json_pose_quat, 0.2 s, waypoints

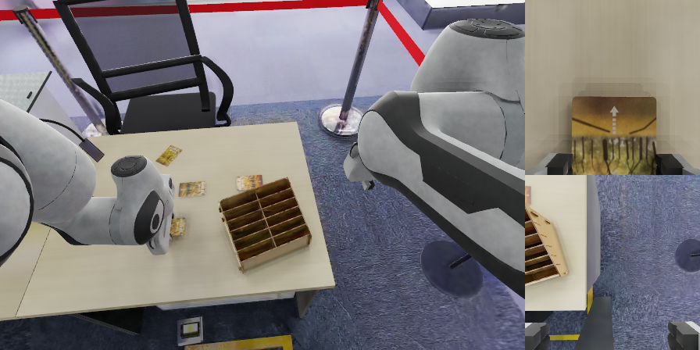R 332 -301 311, 0 -2 -100, 0 -100 2, 78. L 427 207 28, 1 0 -100, 100 0 1, 53. Camera 57 -37 739, 59 -4 -81, -9 -100 -1
{"right": {"position": [0.332, -0.301, 0.311], "rotation": [0.008, 1.000, 0.001, -0.001], "gripper": 0.078}, "left": {"position": [0.427, 0.207, 0.028], "rotation": [0.003, 0.708, 0.706, 0.006], "gripper": 0.053}}

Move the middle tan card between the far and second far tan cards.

{"right": {"position": [0.331, -0.301, 0.311]}, "left": {"position": [0.467, 0.177, 0.041], "rotation": [-0.001, 0.707, 0.707, 0.001], "gripper": 0.048}}
